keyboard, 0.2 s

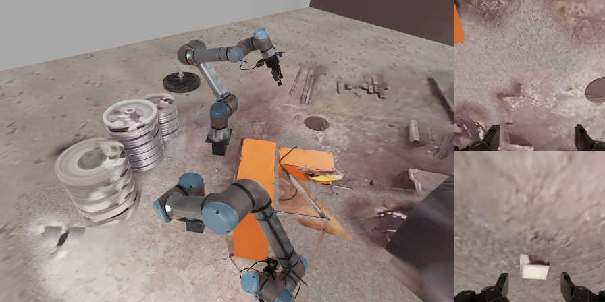R 259 1283 564, 57 75 35, -52 0 85, 65. L 323 751 1502, 47 88 -10, 20 0 98, 87. Camera 1316, 0 65 76, 100 0 0

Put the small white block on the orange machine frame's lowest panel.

R> d2 f4 w1 i1 l2
